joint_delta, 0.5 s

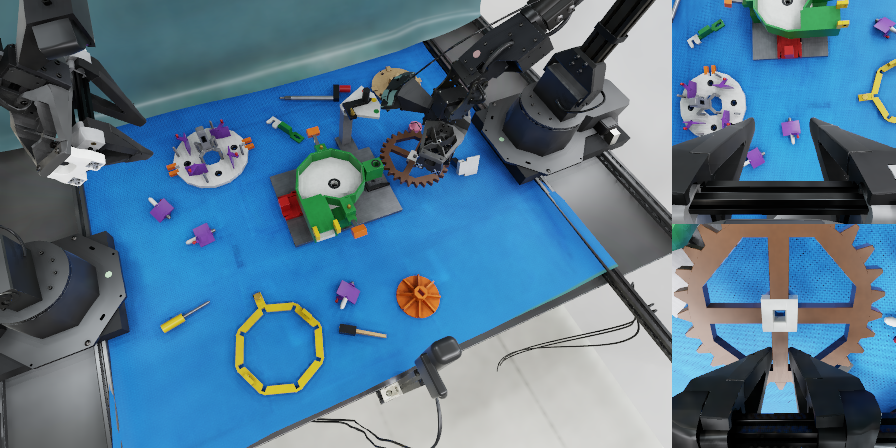R joints -1 -7 50 1 44 49, 1 -220 55, 0 2 -100, 64 -77 -2, 12. L joints 7 -45 35 -2 64 12, 25 226 299, 6 -57 -82, -99 4 -10, 42. Camera -331 135 646, 42 -20 -89, -39 -92 2

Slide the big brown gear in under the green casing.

R497517513499481505488 L500500500500500500501
